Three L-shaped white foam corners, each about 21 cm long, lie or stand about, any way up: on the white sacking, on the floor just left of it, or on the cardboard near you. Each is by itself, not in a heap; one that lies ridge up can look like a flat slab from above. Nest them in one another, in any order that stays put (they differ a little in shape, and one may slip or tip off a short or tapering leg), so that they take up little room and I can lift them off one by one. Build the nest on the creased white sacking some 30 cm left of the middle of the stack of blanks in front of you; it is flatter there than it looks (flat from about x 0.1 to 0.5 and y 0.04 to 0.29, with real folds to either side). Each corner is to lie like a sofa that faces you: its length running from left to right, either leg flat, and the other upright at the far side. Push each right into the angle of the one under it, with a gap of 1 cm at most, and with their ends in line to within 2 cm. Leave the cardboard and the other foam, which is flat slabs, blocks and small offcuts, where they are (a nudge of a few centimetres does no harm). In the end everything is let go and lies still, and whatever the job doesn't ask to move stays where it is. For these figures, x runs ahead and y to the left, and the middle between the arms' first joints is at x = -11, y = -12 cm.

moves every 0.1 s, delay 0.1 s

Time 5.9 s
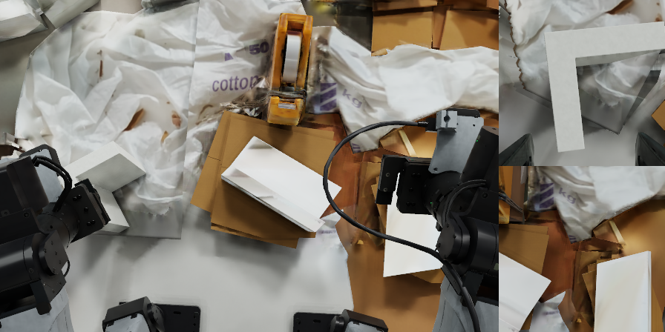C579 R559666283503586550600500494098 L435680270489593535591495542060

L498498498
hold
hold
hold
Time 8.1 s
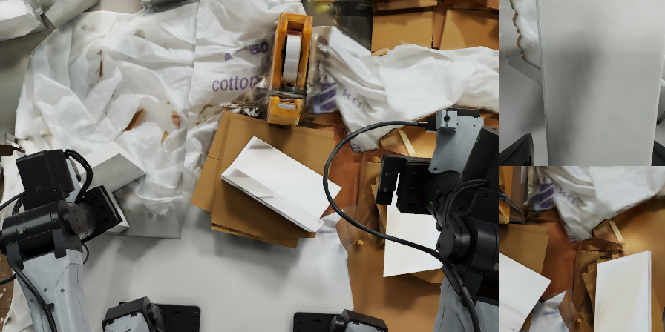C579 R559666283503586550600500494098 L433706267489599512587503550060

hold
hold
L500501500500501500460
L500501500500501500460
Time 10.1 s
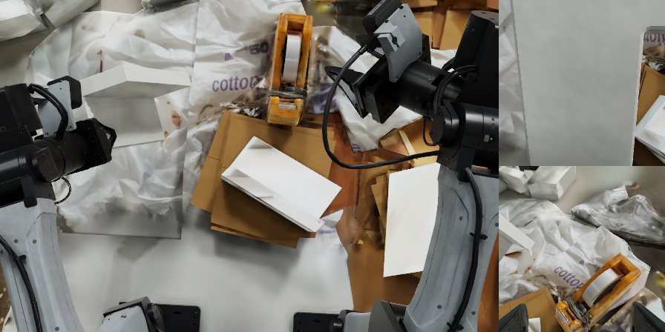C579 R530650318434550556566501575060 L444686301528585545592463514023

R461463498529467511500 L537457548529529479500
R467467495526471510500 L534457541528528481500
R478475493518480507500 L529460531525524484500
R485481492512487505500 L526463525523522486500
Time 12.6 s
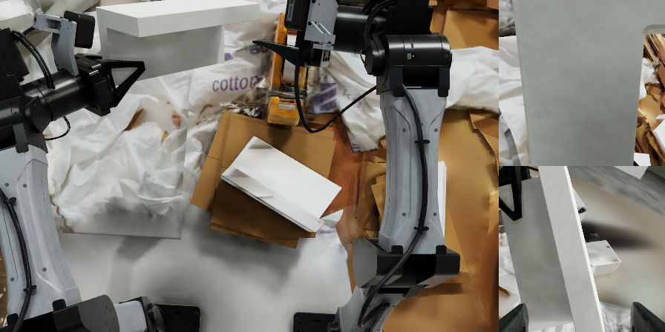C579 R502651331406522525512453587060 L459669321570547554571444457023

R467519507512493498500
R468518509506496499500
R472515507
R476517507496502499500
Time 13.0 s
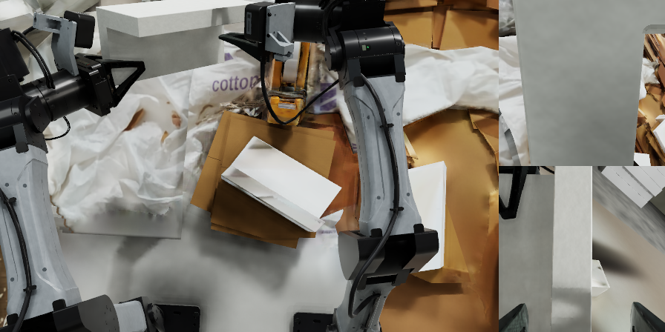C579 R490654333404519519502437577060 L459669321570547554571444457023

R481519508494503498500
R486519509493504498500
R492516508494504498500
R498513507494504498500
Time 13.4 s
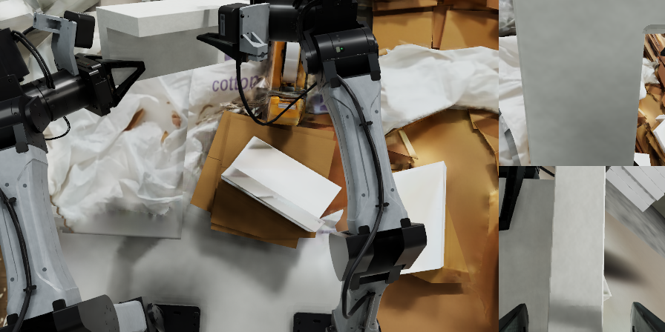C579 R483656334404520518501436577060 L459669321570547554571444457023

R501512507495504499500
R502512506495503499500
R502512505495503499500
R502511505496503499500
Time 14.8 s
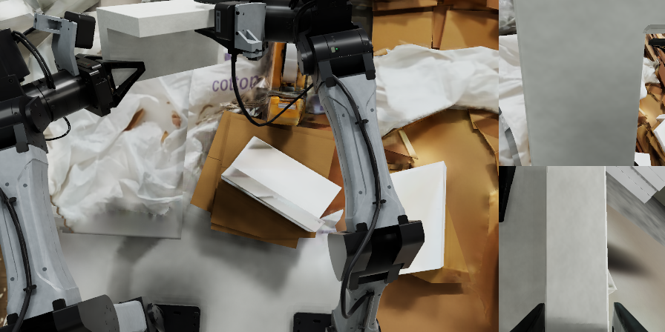C579 R482659335404521520503440580031 L459669321570548554571444458023

R500501500500500500493
R500501500500500500494
R500500500500500500495
R500500500500500500505
L500499500500500500526
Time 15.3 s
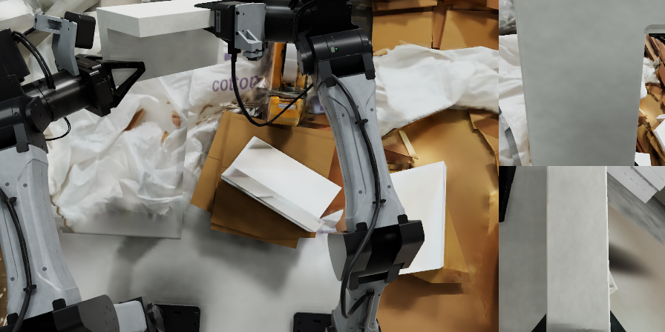C579 R482659335404521520503440580022 L459669321570548554571443458023

L500499500500500500526
L500499500500500500514
hold
hold
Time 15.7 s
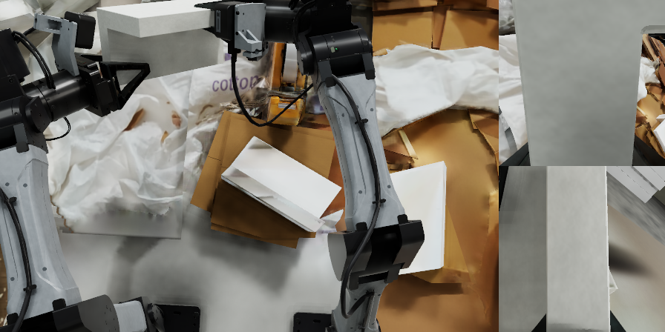C579 R482660335404521520503440580022 L459669321570548554571443458048

hold
L496496496
L491492492
L483485487
L475476485505500501500
L471472484507501502500
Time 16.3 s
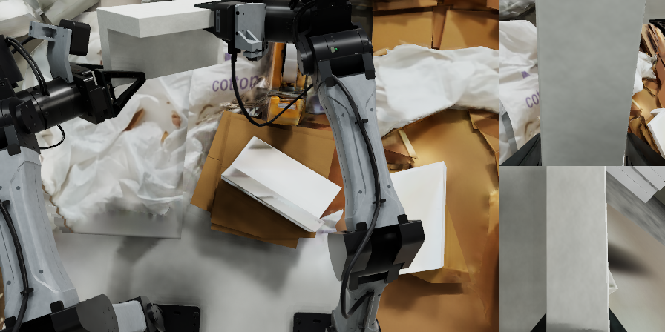C579 R482660335404521520503440580023 L456669317570550551571440462048

L471473483507502502500
R489509498495501497500 L472471486510502503500
R478518496489502494500 L473468489514501504500
R464530492483504491500 L474456489520498507500
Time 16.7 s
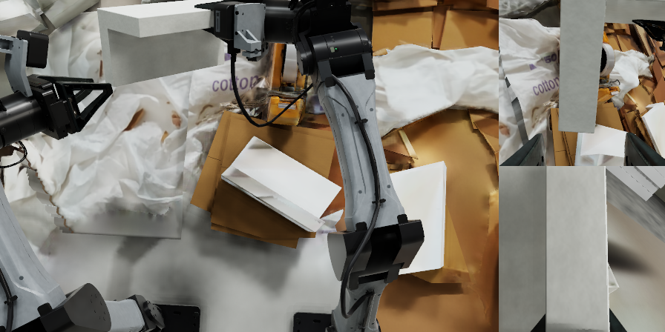C579 R482661335405524520503443582022 L446661310569550553572441463048

R455533489482505488500 L475446487524495509500
R451537482480507485500 L481445484523495509500
R451541480479509482500 L488444481522495509500
R454545475479510478500 L497456485517498507500
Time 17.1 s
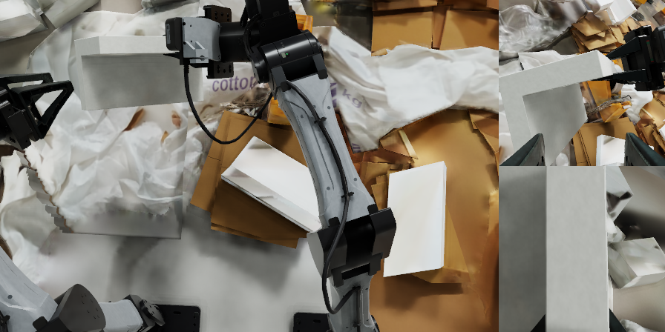C579 R467676329410541513498465594022 L436650308561544566578453459048

R457546471480511476500 L502470489512500505500
R462547468484511474500 L503483494507501502500
R466546465487512473500 L501488496505500502500
R472545465491511474500 L501488496505500502500
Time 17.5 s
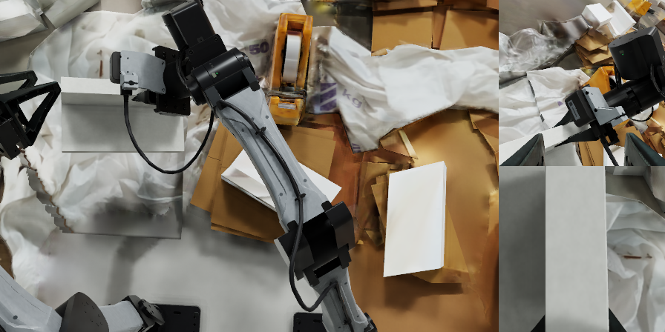C579 R451695316425567504497492600022 L436643306559540570580459456048

R477544467493511474500 L501488496505500502500
R482542477496509478500 L502489496504500502500
R484541487499508482500 L503490497504500501500
R488535500501506490500 L502494498
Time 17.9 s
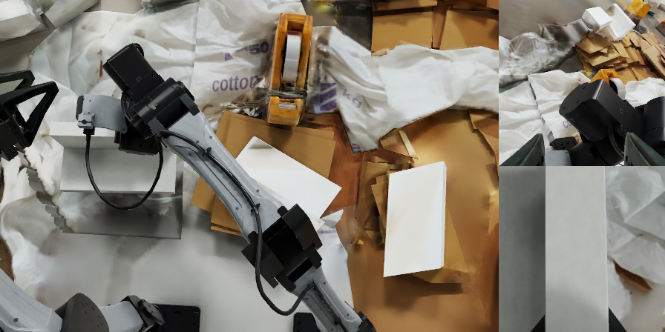C579 R442712303447585498502503600022 L436641305558539571581461455048

R490529508502505495500 L501498499
R493514509503503499500 L499502500
R497506504 L498504501
L499504501
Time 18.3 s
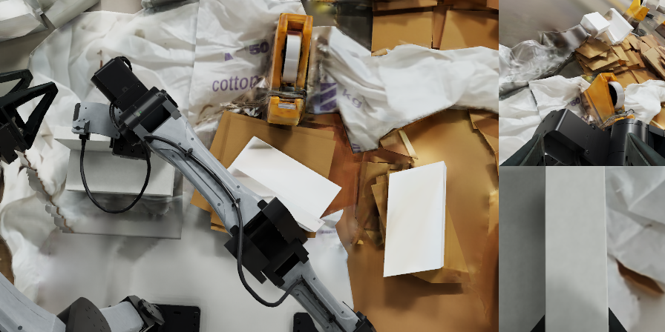C579 R440721304453588501506502600023 L436639304558537572581464454048

R498499500 L499504501
R498499499 L499504501
R498499499 L499504501
R498499499 L499504501
R498499499 L499504501
R498499499 L499504501
R498499499 L499503501
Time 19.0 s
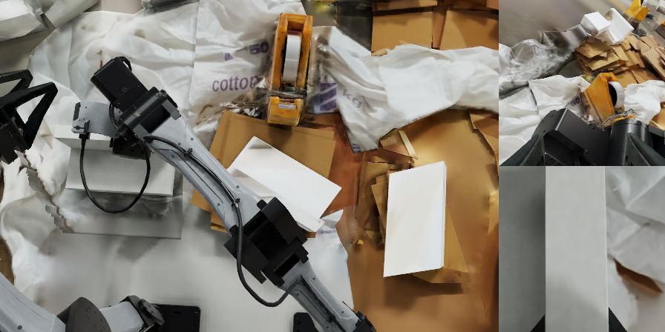C579 R440722304453588502507502600023 L436639304558537572581463454048

L499502501
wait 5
R500498501
R500498501
R500498501
R500498501
R500498501
hold
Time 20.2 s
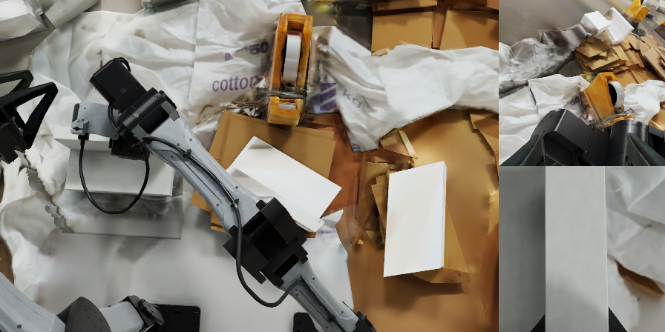C579 R439722304453588502507501600023 L436640305558537572581462454048

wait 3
R500503500
R500506500
R500507500
R502511498
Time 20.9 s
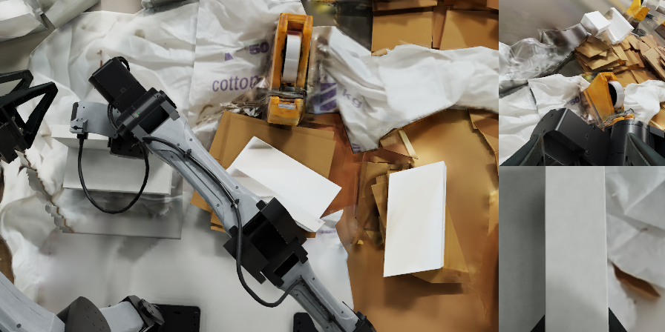C579 R439721305452588503507500600023 L436640305558537572581462454048

R503515497
R504516496497501498500
R504515496497501498500
R503515496
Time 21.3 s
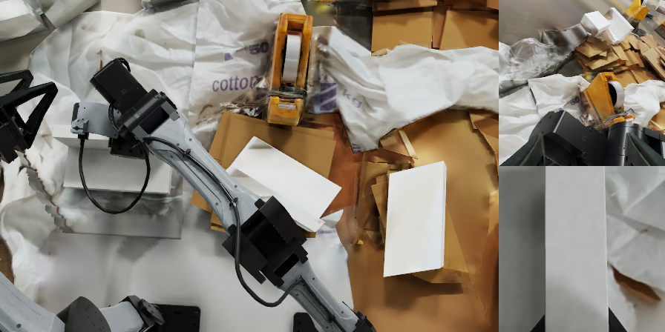C579 R438723305452587503507500600023 L436640305558537572581462454048

R504514496
R504515496
R504516496
R504515496
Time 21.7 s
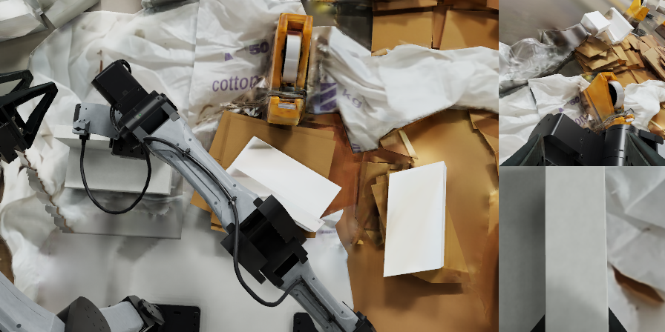C579 R438725305452587503507500600023 L436640305558537572581462454048

R504516495498500498500
R504516495
R505515495498500498500
R500500500500500500500
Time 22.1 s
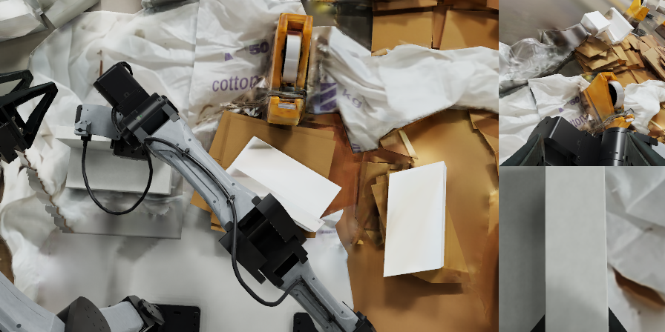C579 R438727306451587504507500600023 L436640305558537572581462454048

hold
hold
hold
hold
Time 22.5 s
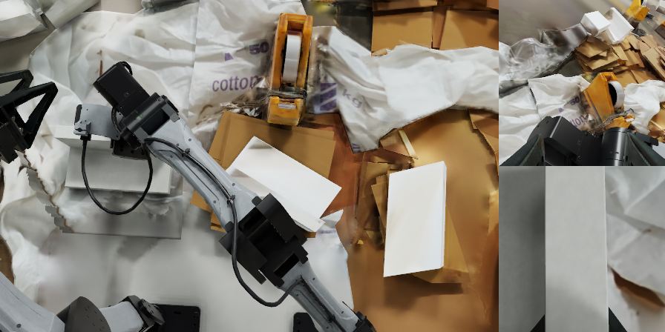C579 R438727306451587504507500600023 L436640305558537572581462454048

R501501499500500500522
R501501499500500500522
R501501499500500500512
hold
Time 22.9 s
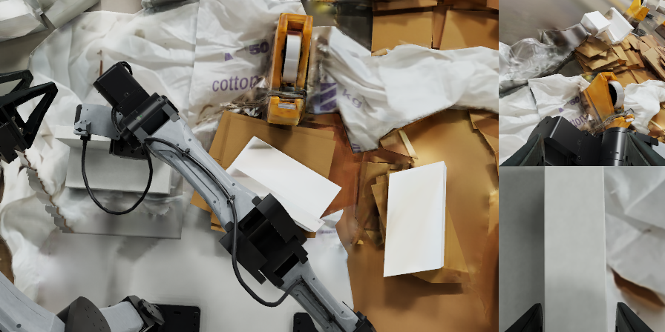C579 R438727306451587504507500600043 L436640305558537572581462454048

hold
R501501499
R504494498
R506485499
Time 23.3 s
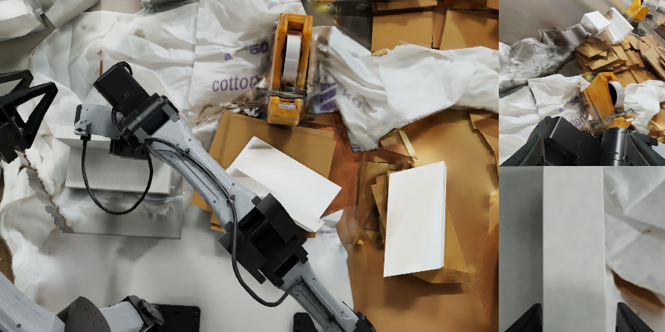C579 R438727306451587504507499600043 L436640305558537572581462454048

R509471499
R510455501
R510441502503500504500
R514437500504501505500
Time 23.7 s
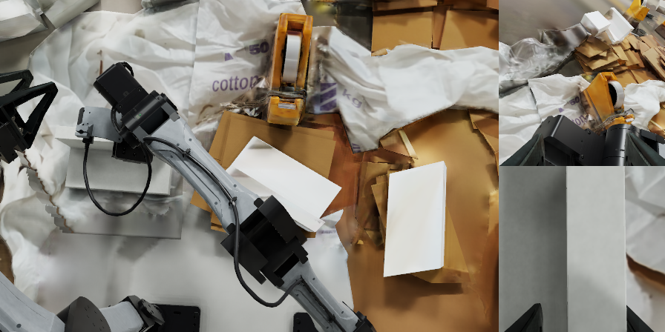C579 R441725303455589499507504600043 L436640305558537572581462454048

R530434500502504504500
R542427501501507504500
R558430511501512504500
R568439519500516504500
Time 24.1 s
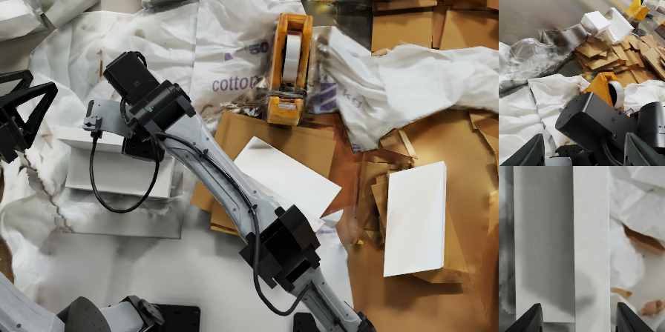C579 R451711302457590499513507599043 L436640305558537572581462454048

R575455523499520502500 L512508503499506505512
R576465526498522502500 L523516505499511508512
R577470523498522501500 L537525507500517514505
R578470521499523501500 L546531506501522518500
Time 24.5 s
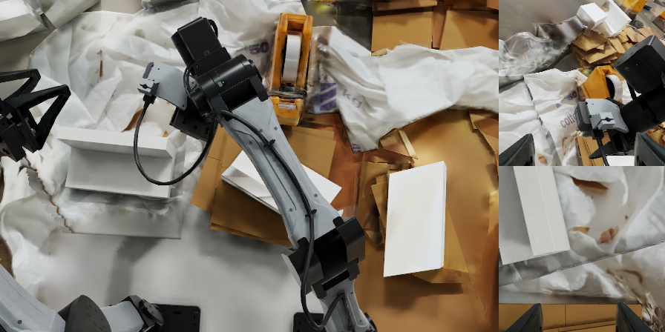C579 R476700310458591507535509593043 L440643305561541568579463451059

R579469516501523502500 L554535501503527522500
R581469512502524501500 L559537497506531525500
R582469506502525501500 L562540489508534527500
R583471502502525500500 L561539484510537528500
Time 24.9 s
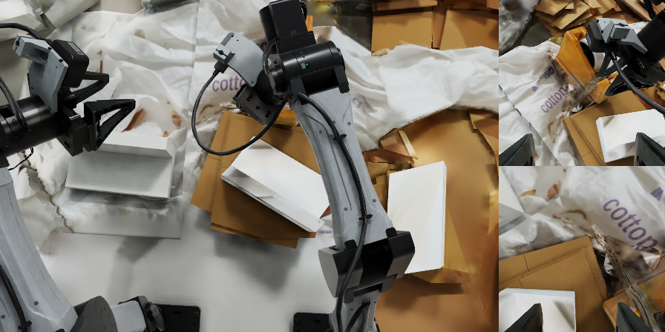C579 R503694317461591516559510580043 L459657306571553546565474429059

R583474496501526500500 L556535477512537526500
R584476492501526499500 L551531473514537524500
R583478485501527499500 L543528471514535521500
R582478480501527499500 L537523472514533519500
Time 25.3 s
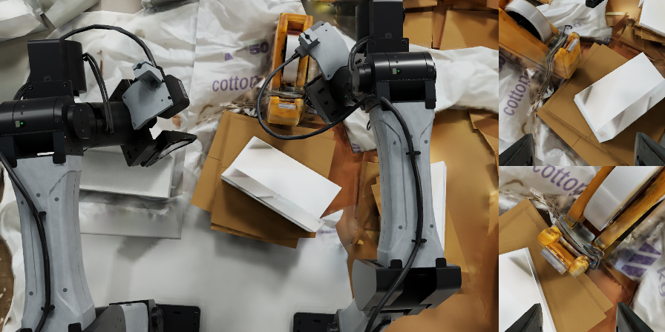C579 R531689317468591526580511560043 L479672299571568520536490407059

R580479473501528499500 L529517475514529516500
R578479468502528499500 L524514476513526513500
R575481461501529499500 L514506484511517509500
R572482456501529498500 L506499491509510505500
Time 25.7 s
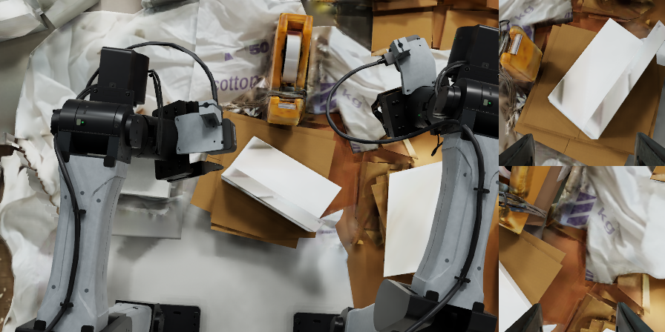C579 R558685309479592534594510531043 L489680291564577504507500400059

R567484450501530498500 L501494496508505502500
R564485445501530498500 L501492496506504501500
R559486439500532499500 L502491495506503500500
R554487435500532499500 L502491496505502500500
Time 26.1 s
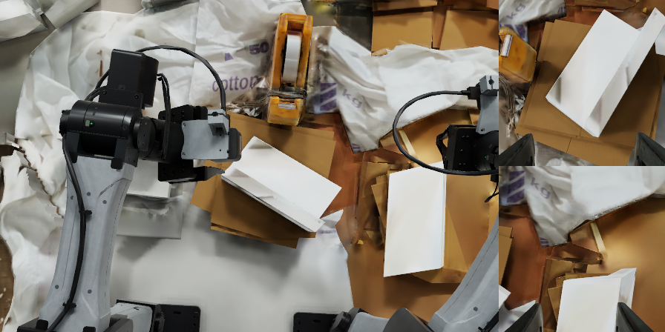C579 R582682293492592539599510497043 L489681291562578504502503400059

R545490432500532499500 L502492496504502500500
R538491431500532498500 L502495498503501500500
R528492435500530498500 L502498500
R521493439499527499500 L501499500
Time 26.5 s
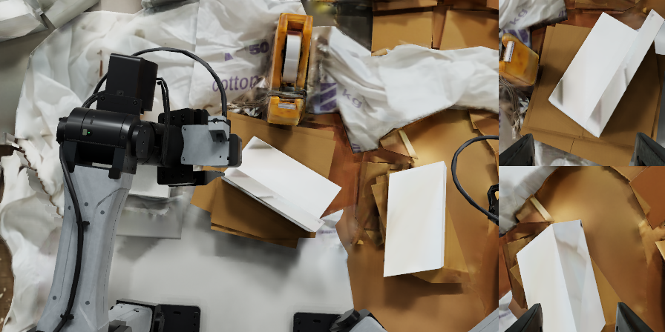C579 R598680271507592538592509461043 L490679290562578506500507400059

R513495447499523499500
R510497454499521499500
R503497471500513499500
R499496484500507499500
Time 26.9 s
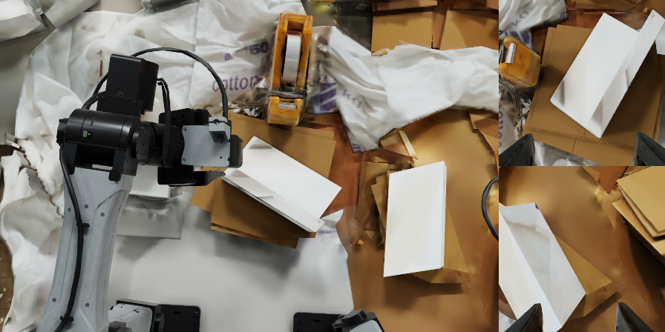C579 R603679255517592534579508439044 L490679290562578507500508400059

R496497493
R496497494
R496497494
R497496494
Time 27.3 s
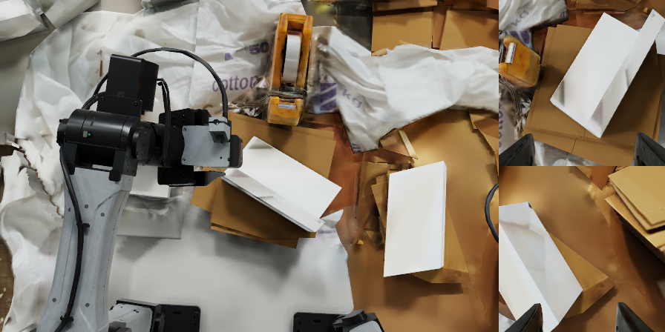C579 R604679253518593533577508437044 L490679289562578507500508400059

R497497495
R498498497
hold
hold
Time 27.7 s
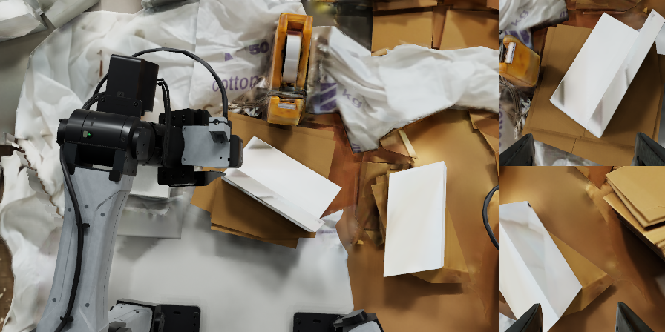C579 R603678252519592533576507436044 L490679289562578506500508400059

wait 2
L506509499499506500500
L512518498498511500500
L519529496497517500500
L522538496496521499500
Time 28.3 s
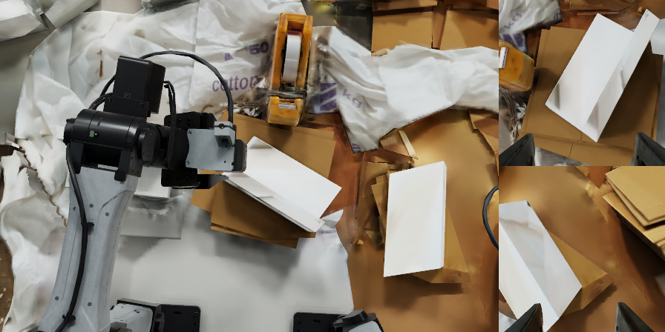C579 R603679252519592533576507436044 L492681288562578503495508400059

L526545493495525498500
L528547490495527497500
L529546486495527496500
L528545484496526495500
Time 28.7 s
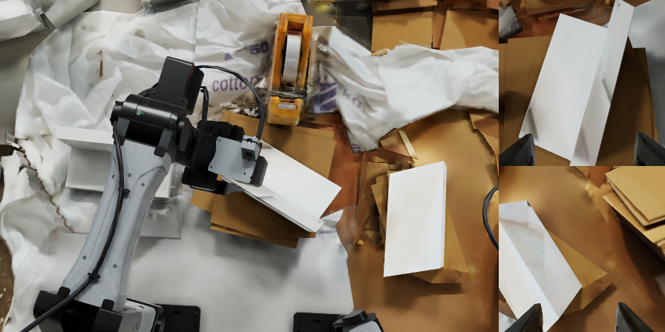C579 R603679252519592533576507436044 L500694284560579484471502404059

L525541483496521495500
L523538483497517495500
L522533486497511496500
L521530487496506497500
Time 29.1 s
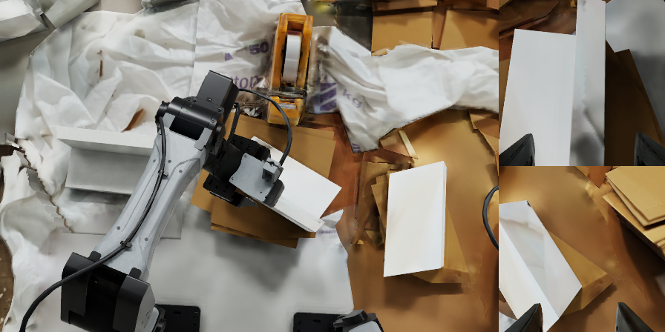C579 R603679252519592533576507436044 L508707279557577470451502413059

L519526489495503498500
L516524489494500499500
L513520491494499500500
L511518491493499500500
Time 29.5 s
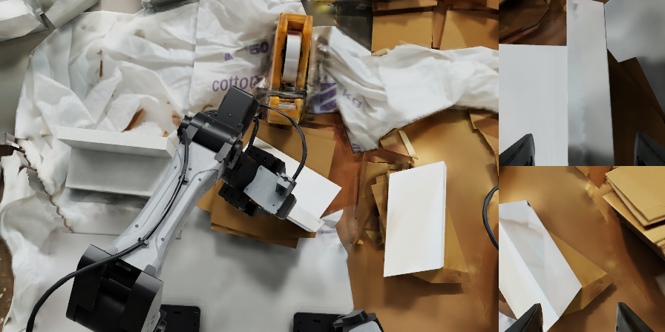C579 R603679252519592533576507436044 L513714275557576469447505416059

L507512494494499500500
L504509496494499500500
L502507498495499500500
L502506498495499499500
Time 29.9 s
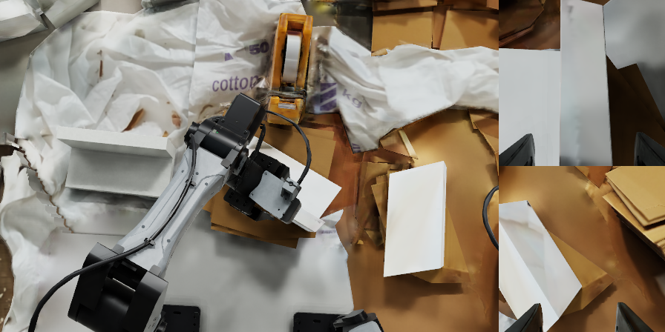C579 R603679252519592533576507436044 L515716274556576468447503415059

L502506498496499499500
L502506498496500499500
L502505499496500500500
L501504500
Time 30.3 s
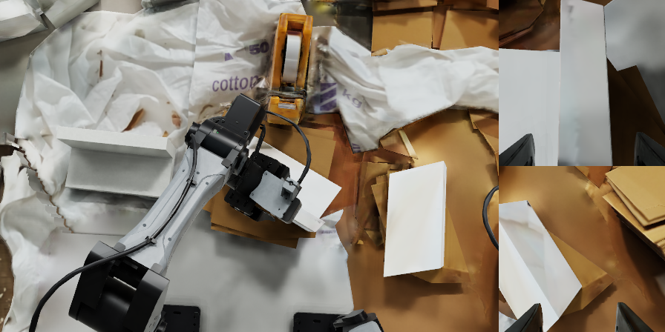C579 R603679252519592533576507436044 L515717273557575467448502415059

hold
L501498501
L501498501
L501498502
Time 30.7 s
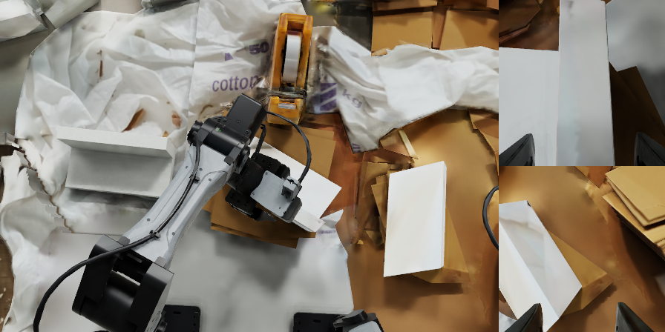C579 R603679252519592533576507436044 L515718273557575465448500415059

L501498502
L501498502
L501498502
L501498502
L501498502
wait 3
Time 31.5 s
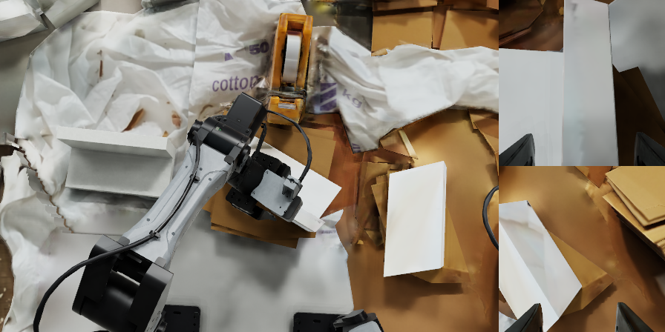C579 R603679252519592533576507436044 L516718274557575465448501415059

hold
L500501500500500500460
L500500500500500500460
L500500500500500500475
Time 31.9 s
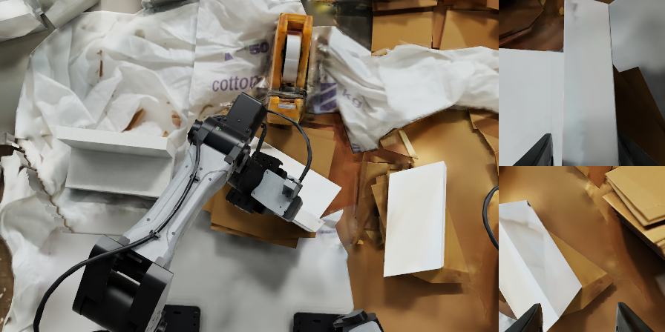C579 R603679252519592533576507436044 L516718274557575465448501415030

L500500500500500500491
L500500500500500500492
L500500500500500500493
L500500500500500500493
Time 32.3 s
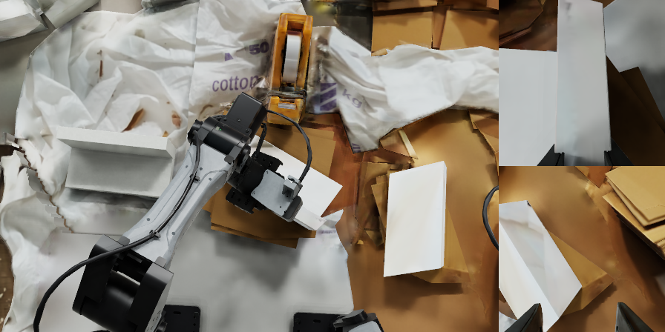C579 R603679252519592533576507436044 L516718274557575465448501415019

L500500500500500500494
R496504489503504505500 L500486500500500500504
R492508478505508509500 L500471500
R485512472510510514500 L497456508503494502500
R480511473515509515500 L493447515505488504500
R480518478521505514500 L483445525507475508500
